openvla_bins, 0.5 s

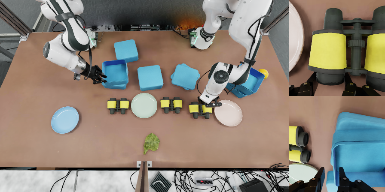R -273 -117 848, 47 25 85, -12 -93 34, 30. L 460 48 928, 20 43 88, -98 8 19, 48. Camera 936, -1 -33 -94

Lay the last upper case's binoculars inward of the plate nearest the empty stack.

128 128 128 128 128 128 87 128 130 134 127 128 129 22
